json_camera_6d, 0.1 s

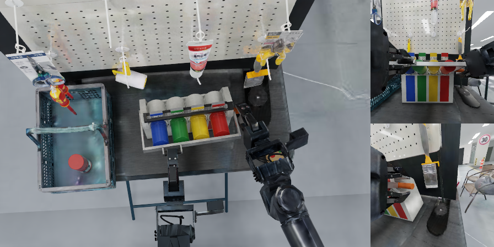R 158 -33 1469, -35 -73 59, 7 61 79, 37. L -35 84 1397, -5 -95 31, 1 31 95, 16. Camera 1603, 0 -22 -97
{"right": {"position": [0.158, -0.033, 1.469], "rotation": [0.935, -0.316, 0.160, 0.072, 0.612, 0.788], "gripper": 0.037}, "left": {"position": [-0.035, 0.084, 1.397], "rotation": [0.999, -0.050, 0.011, 0.005, 0.305, 0.952], "gripper": 0.016}}

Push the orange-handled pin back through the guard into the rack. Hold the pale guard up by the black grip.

{"right": {"position": [0.164, -0.035, 1.470], "rotation": [0.940, -0.302, 0.157, 0.065, 0.613, 0.787], "gripper": 0.038}, "left": {"position": [-0.035, 0.085, 1.398], "rotation": [0.999, -0.050, 0.010, 0.006, 0.305, 0.952], "gripper": 0.013}}
